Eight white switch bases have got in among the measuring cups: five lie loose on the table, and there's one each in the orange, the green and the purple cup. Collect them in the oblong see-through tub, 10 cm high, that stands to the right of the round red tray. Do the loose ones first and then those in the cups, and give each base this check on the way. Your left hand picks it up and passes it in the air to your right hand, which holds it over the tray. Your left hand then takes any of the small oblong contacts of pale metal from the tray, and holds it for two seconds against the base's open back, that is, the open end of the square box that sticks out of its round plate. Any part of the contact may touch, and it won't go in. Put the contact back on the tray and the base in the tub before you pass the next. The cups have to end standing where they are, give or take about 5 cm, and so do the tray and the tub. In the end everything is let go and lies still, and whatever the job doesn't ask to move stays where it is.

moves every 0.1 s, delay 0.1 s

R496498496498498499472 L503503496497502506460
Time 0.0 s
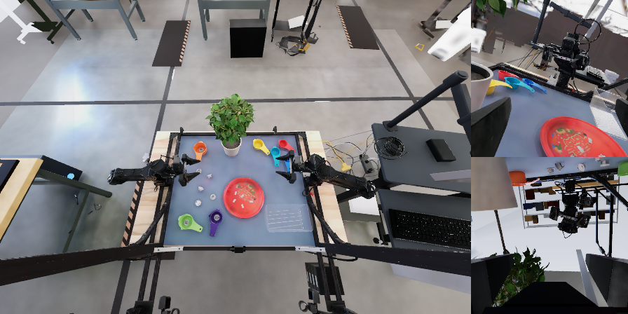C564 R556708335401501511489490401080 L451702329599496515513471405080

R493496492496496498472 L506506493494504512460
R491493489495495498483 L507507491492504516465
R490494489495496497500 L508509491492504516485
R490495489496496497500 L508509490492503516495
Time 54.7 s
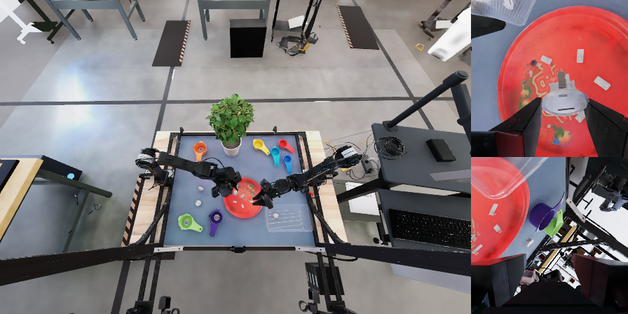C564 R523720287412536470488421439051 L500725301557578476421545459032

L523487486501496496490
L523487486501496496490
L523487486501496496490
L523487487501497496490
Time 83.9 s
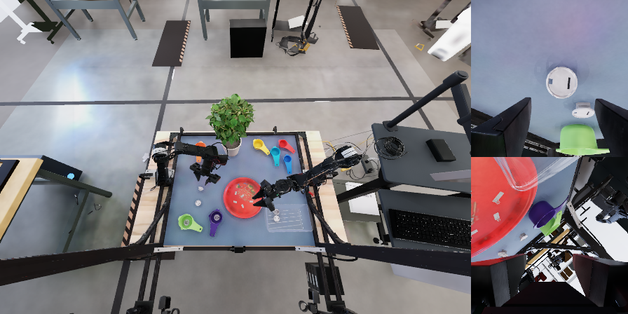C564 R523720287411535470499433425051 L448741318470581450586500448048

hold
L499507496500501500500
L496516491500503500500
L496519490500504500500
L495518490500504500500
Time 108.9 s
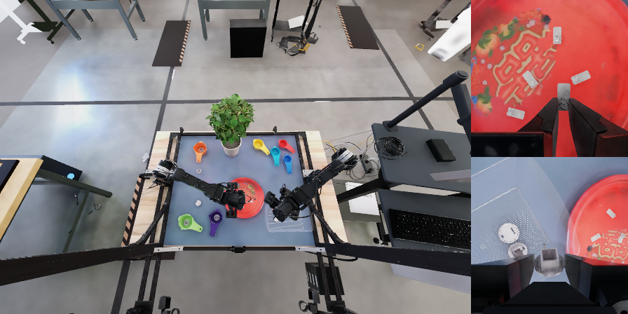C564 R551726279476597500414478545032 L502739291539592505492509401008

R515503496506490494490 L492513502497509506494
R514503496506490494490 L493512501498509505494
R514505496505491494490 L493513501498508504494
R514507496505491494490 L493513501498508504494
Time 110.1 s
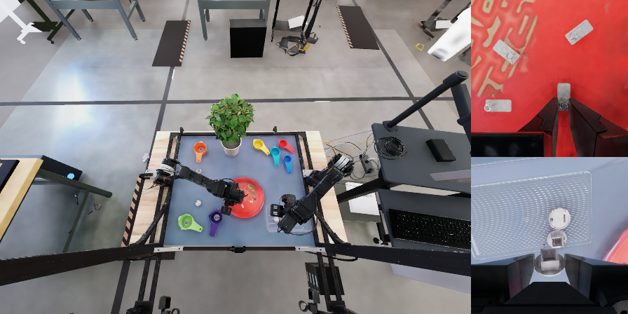C564 R564733275494599513401493510032 L497751293528596493473500404008

R506515499502494495490 L500502500
R507514499502494495490 L500502500
R507514499503494495490 L500502499
R505515500502495496490 L500501499500501500514
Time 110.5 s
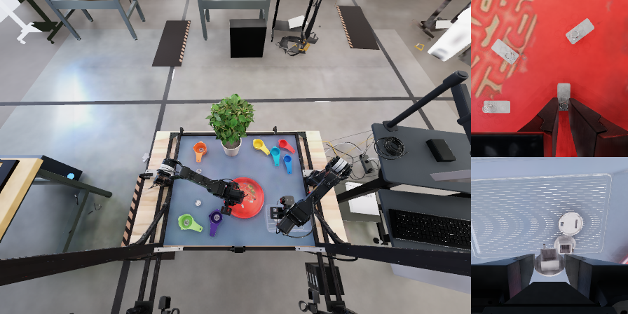C564 R566739275499599515400499502032 L497752293528596493473500404008

R503515500501497498490 L500500500500501500513
R502516500 L500500499500501500510
R501514500
R501511500 L500494500
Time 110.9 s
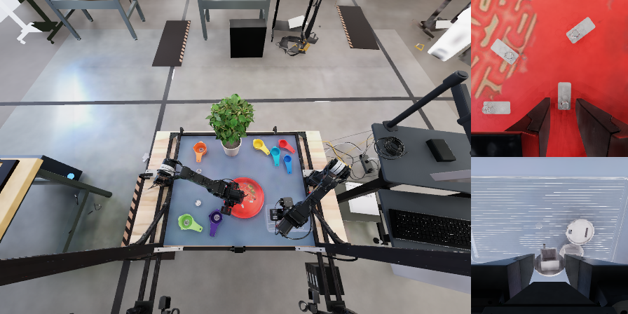C564 R567745274501599516400501499032 L497752293528596493472501404019

R501509501 L500487500
R501506501 L501490500
R501503501500499499514 L499491500
R500500500500499499512 L496488500
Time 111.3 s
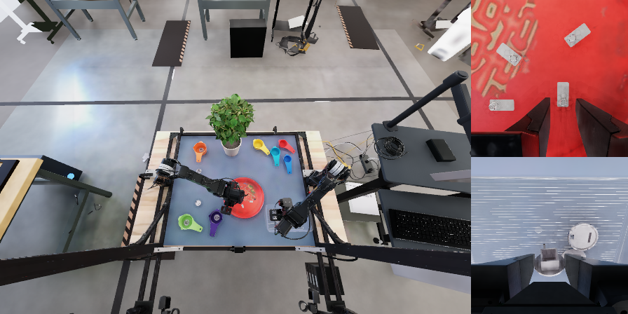C564 R567747274501599516400501499033 L496748293528596493472501404019

R501500500501500499511 L492488499500501500530
L489492500501501501530
R501495501 L486495500501502502519
R499489501500499500500 L485497500501503502500
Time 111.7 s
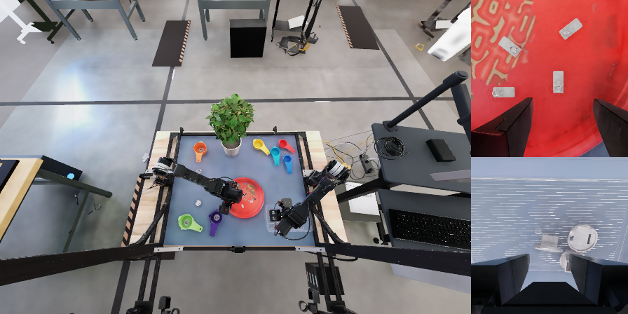C564 R567746274501599516400501498044 L493744292526596493471501404048

R499485500 L484498499501503502500
R499485500 L485498499
R496486500499497502500 L485499499502502501500
R493487499498494504500 L485499500502503502500
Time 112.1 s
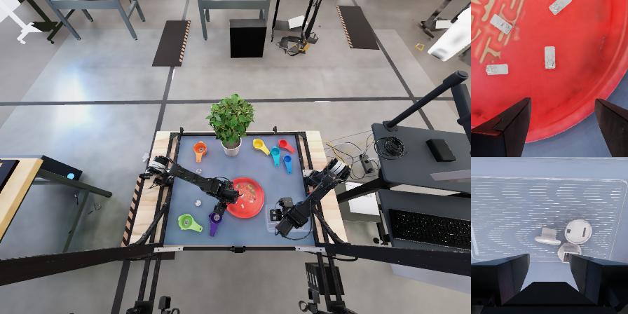C564 R566741274500599516400501496044 L487744292524597493468501405048

R495492500499496503500 L491499500
R493493499499496503500 L490499500501502501500
R491491500499494504500 L487500500501502501500
R489489499498492506500 L485500500502503502500
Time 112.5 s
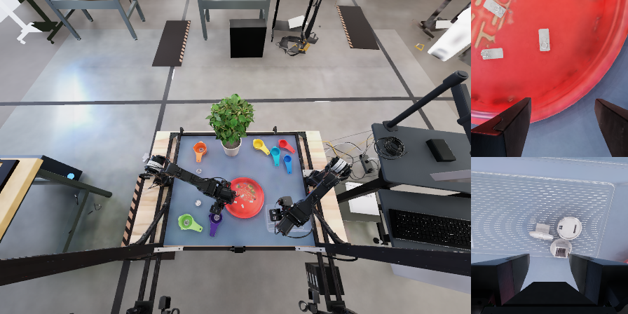C564 R563737274494599513401496489044 L482743292522597494465502406048

R493494500499494504500 L491499500
R493494500500494504500 L490500500501502502500
R491493500499492505500 L488499500501503502500
R488490499499490506500 L485500500501504503500
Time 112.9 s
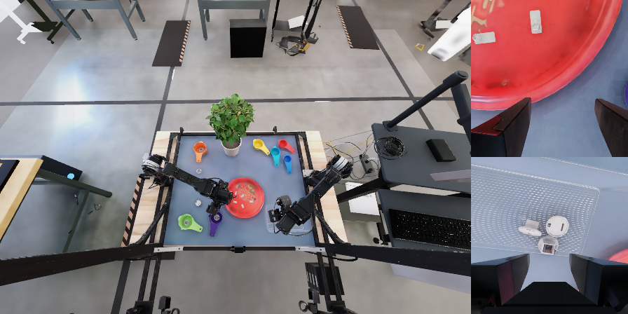C564 R560734274487599510403489479044 L477743292519598495462503408048

R490492499499492505500 L488499499501503501500
R490492499499492506500 L487499499501503502500
R489492499499490507500 L486499500502503502500
R488491500500489508500 L485499500502503502500
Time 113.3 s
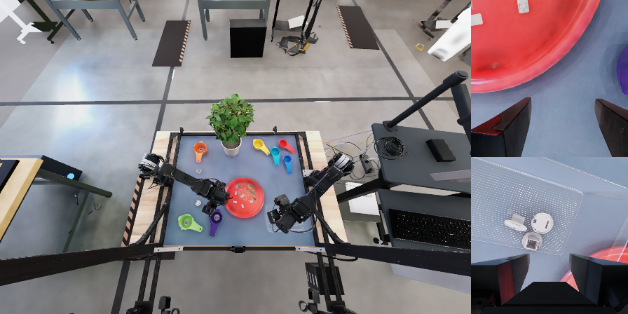C564 R556731273478597506408481467044 L472742292516599496458503409048

R492494500500493505500 L491501500501502502500
R492494500500493505500 L491500500501502502500
R491493500500491507500 L488499500501503502500
R491493499500490508500 L487499500501504502500
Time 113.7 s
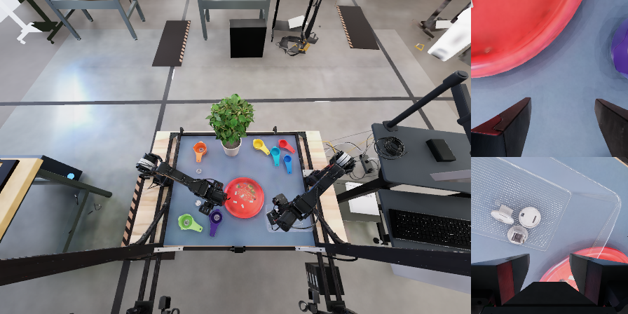C564 R552728273469595502414473456044 L468742292514599497455503411048

R490493500501490508508 L487499500501503502500
R489492500501489509508 L486499499501503502500
R490493500501491508505 L488500499501503502500
R490493500501491508500 L488500500501504502500
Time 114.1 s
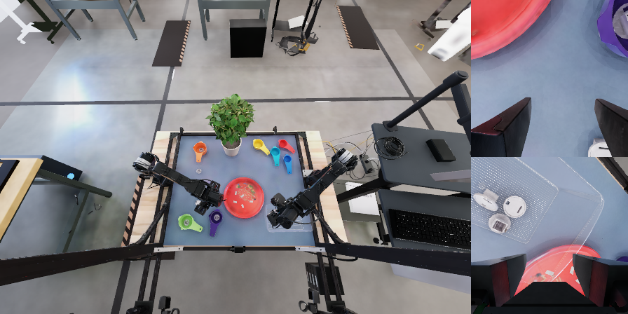C564 R548725273458591497425464444051 L463742292511599498451503413048

R488493502502490509500 L486500500502504502500
R489493501502490509500 L487499500501503502500
R490494502502490509500 L488499500501503502500
R489494503502490510500 L487499500501503503500
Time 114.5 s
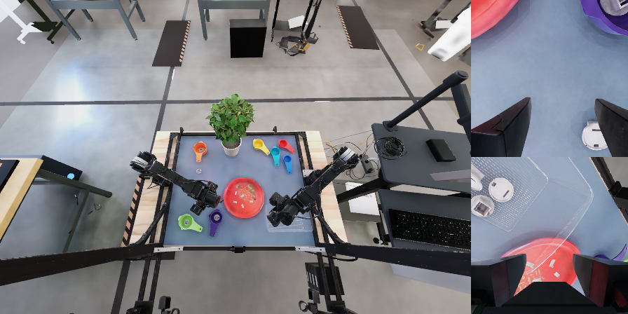C564 R544723273449585492438456435051 L458741292508600499447503415048

R489496503503491509500 L487500500501503503500
R489496503503491509500 L487500500501503502500
R488496506503490510500 L486499500501503502500
R490497506503491509500 L487500500501503502500
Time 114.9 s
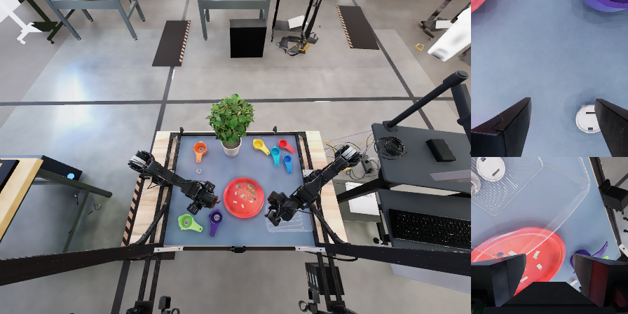C564 R539721275439578487454451426051 L452741292505600500443502418048

R490498506503492509500 L488499500501503502500
R489499507504491510500 L486499500501503502500
R490499506504492509500 L488500499501503502500
R490499507504493510500 L489500499500503502500
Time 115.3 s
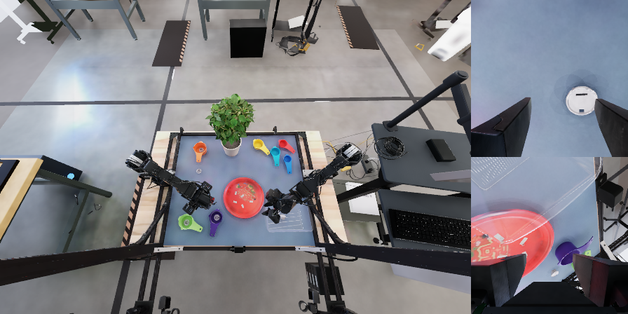C564 R535720277431570482470450418051 L447741292502600501440502420048

R490500508504493510500 L489499500500502502500
R491500507504493509500 L490499500501502502500
R492499506504493508500 L493500500
R492500506503494508500 L494500500500502501500
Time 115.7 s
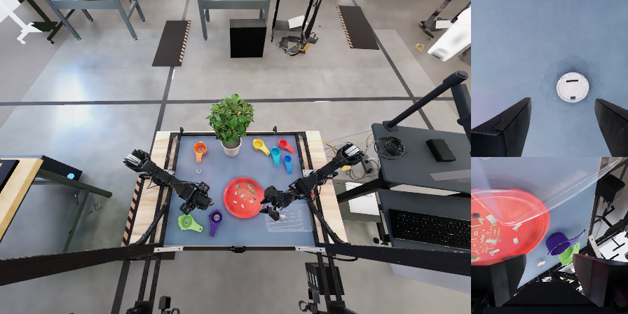C564 R532720280425562478484451415051 L444740292499600502438501422048

R493500506503495507500 L495500500
R494500505503496506500 L496500500501502501500
R494500504503496506500 L497500500
R493500505503497506500 L497499500500502501500
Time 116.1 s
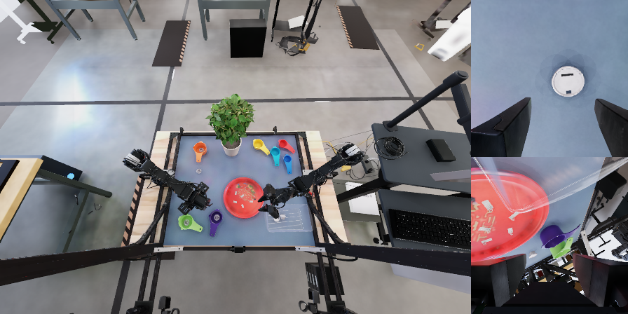C564 R529720282420555476494453412051 L442740292498600502437500423048

R494500504503497505500 L497500500
R495501503503497504500 L497500500500502501500
R496501503502497504500 L498500500
R498501502501498502500
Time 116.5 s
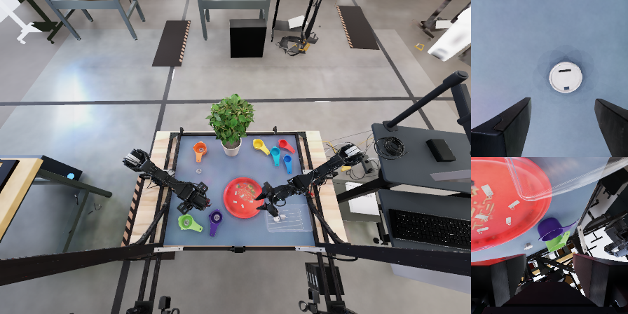C564 R527720284418551474501456410051 L441740292497600502435500424048

R498501502502498503500 L499500500
R497501502503497505500 L498499500
R496501502503497506500 L498499500500501501500
R496500503503497506500 L498500500
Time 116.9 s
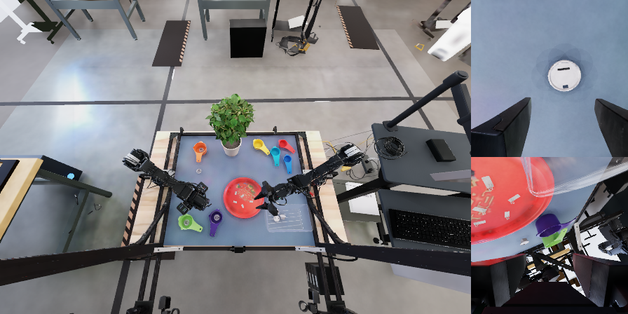C564 R526720285416546472508459409051 L441740292497600502435500424048

R496500503503497506500 L498500500
R498500502502498504500
R498500501502498504500
R497501502503497505500
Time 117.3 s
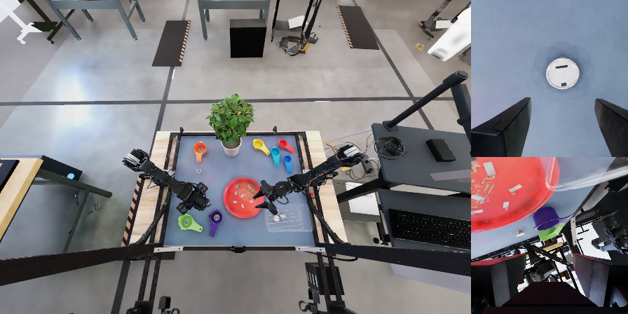C564 R525720286414541471513462408051 L440740292496600502434499424048

R496501503504496507500
R496501503504496507500
R497501502503498505500
hold
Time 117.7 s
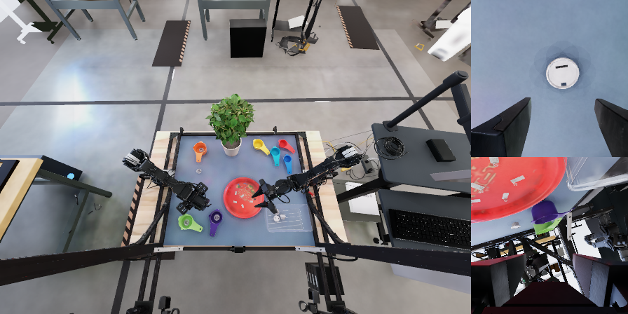C564 R523720287412534468521468408051 L440740292496600502434499424048

hold
hold
hold
hold
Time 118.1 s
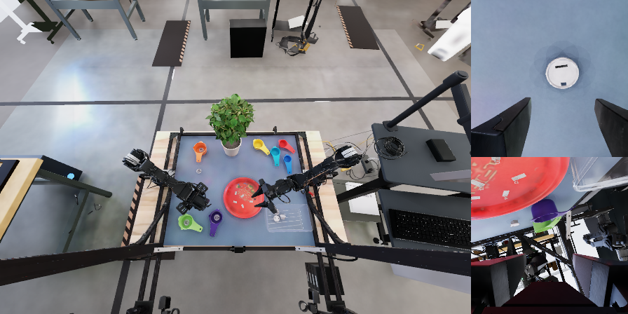C564 R523720287412534468521468408051 L440740292496600502434499425048

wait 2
L502509498
L504517495498501500500
L504521496497501500500
L504519497
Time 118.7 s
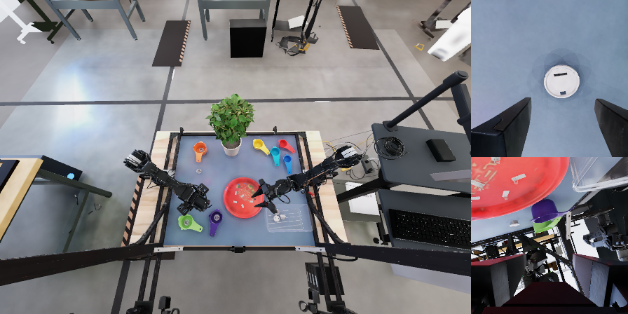C564 R523720287412534468521468407051 L441745291496600500434498425048

L502516498
L500513499
L500510500
L500508500
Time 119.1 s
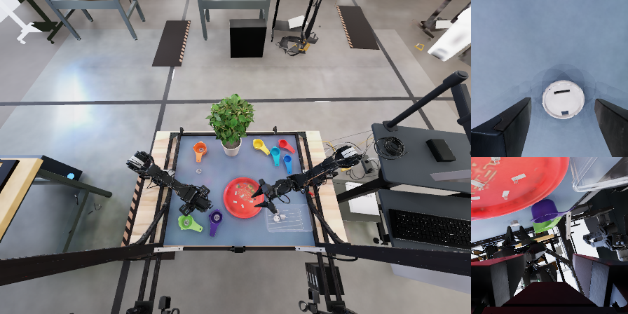C564 R523720287412534468521468407051 L442751290497600500433497425048

L500506500
L499506500
L500503500499500500460
L500502501499500500460
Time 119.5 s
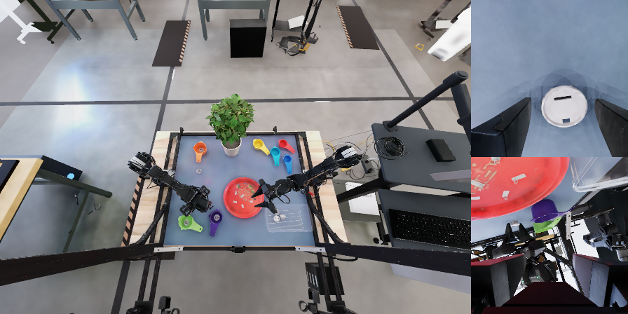C564 R523720287412534468521468407051 L442753290497600499434497425037

L500500500500500500464
L499500500500500500469
L500500500500500500469
L499501500500500501469
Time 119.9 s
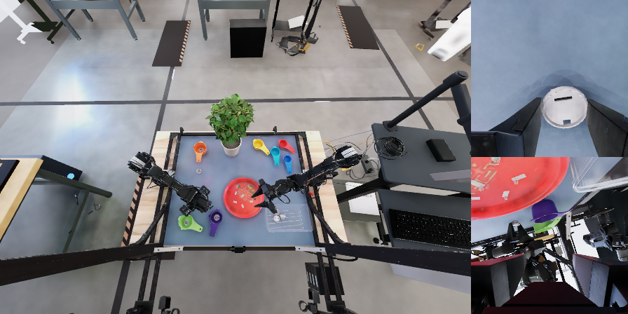C564 R523720287412534468521468407051 L442753290497600499434497425032

L500492500
L500484500
L500473500
L500467500
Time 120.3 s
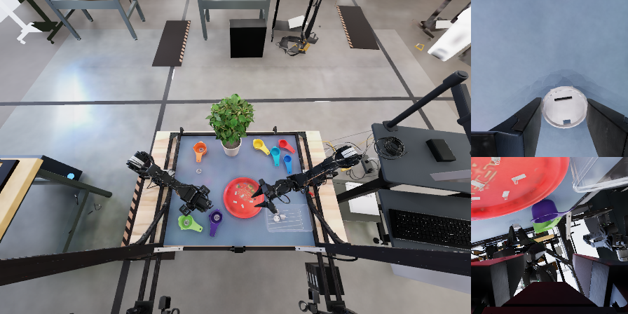C564 R523720287412534468521468407051 L442747290496600499434496425032

L501478500
L500493500
hold
hold
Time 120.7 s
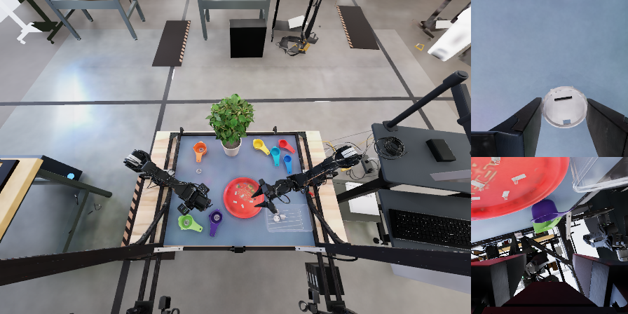C564 R523720287412534468521468407051 L442741290496600499434496425032

hold
L510496499500501498490
L519493500500502496490
L526490500500503494490
L527489500500504494490
L528489500500505493490
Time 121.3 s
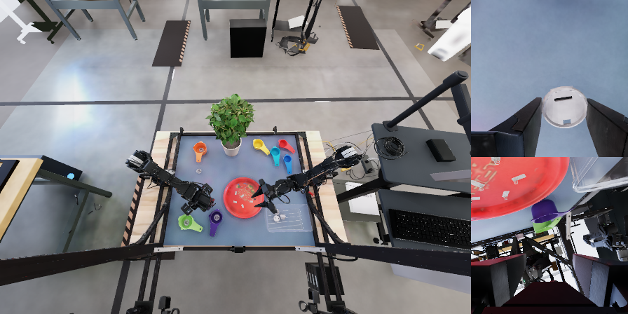C564 R523720287412534468521468407051 L451738290502600498431500428032

L528489500500505493490
L528489499500505492490
L528490499500505492490
L528490500500505492490
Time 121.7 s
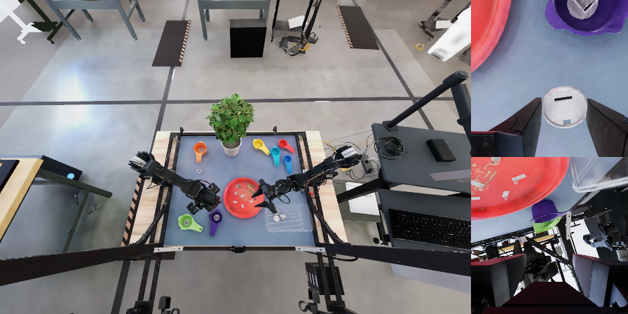C564 R523720287412534468521468407051 L462734289513599497426507433032

L528489500500506492490
L528489500501506491490
L528489500501506490490
L528490500501506490490
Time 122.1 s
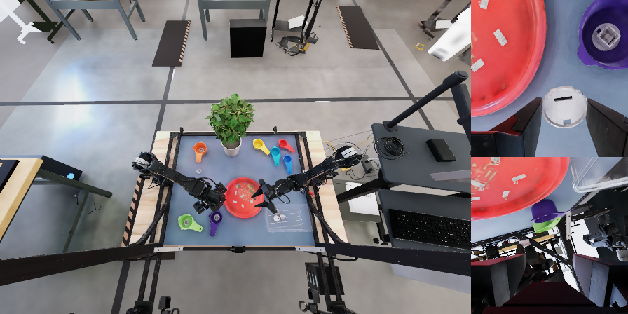C564 R523720287412534468521468407051 L473731289524597496423517439032

L528489500501506490490
L528489500502506490490
L528489500502505490490
L528489500502505490490
